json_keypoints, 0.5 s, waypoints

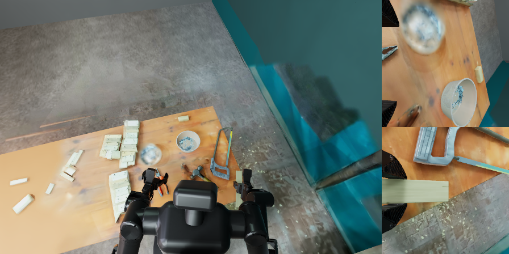R 322 -310 61, 50 -4 -87, -7 -100 0, 38. L 364 225 115, 79 -14 -60, -18 -98 0, 105. Camera -129 28 1473, 53 0 -85, 3 -100 2
{"right": {"points": [262.5, -306.1, 164.4, 324.6, -281.7, 60.6, 320.3, -339.3, 60.6]}, "left": {"points": [269.5, 241.5, 187.4, 352.9, 163.4, 114.9, 374.9, 286.7, 115.5]}}

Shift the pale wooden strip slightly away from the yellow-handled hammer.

{"right": {"points": [262.8, -311.2, 180.6, 322.8, -305.2, 76.3, 321.6, -325.1, 76.4]}, "left": {"points": [266.7, 232.4, 184.7, 351.5, 162.8, 107.5, 364.3, 282.3, 107.3]}}
